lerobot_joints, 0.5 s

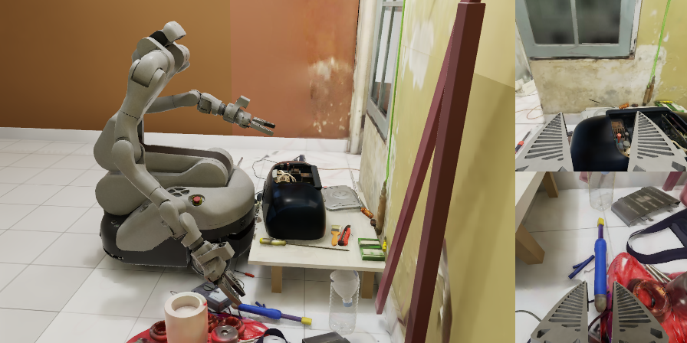R joints -75 -13 20 -77 7 -19 17, 345 -464 78, 61 -7 -79, -12 -99 0, 43. L joints 108 -1 -4 -160 -2 33 -3, 408 246 515, 93 1 -37, 0 -100 -1, 119. Camera 549 -1830 1065, -9 93 -34, 99 10 0
{"right_j1.pos": -75.0, "right_j2.pos": -12.8, "right_j3.pos": 19.7, "right_j4.pos": -77.4, "right_j5.pos": 7.0, "right_j6.pos": -19.0, "right_j7.pos": 17.1, "right_grip.pos": 36, "left_j1.pos": 108.2, "left_j2.pos": -1.1, "left_j3.pos": -4.4, "left_j4.pos": -160.1, "left_j5.pos": -1.8, "left_j6.pos": 33.5, "left_j7.pos": -2.8, "left_grip.pos": 99}

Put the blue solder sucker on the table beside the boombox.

{"right_j1.pos": -60.3, "right_j2.pos": -15.4, "right_j3.pos": 16.5, "right_j4.pos": -48.5, "right_j5.pos": 4.6, "right_j6.pos": -4.0, "right_j7.pos": 18.5, "right_grip.pos": 42, "left_j1.pos": 108.2, "left_j2.pos": -1.1, "left_j3.pos": -4.4, "left_j4.pos": -160.1, "left_j5.pos": -1.8, "left_j6.pos": 33.5, "left_j7.pos": -2.8, "left_grip.pos": 99}
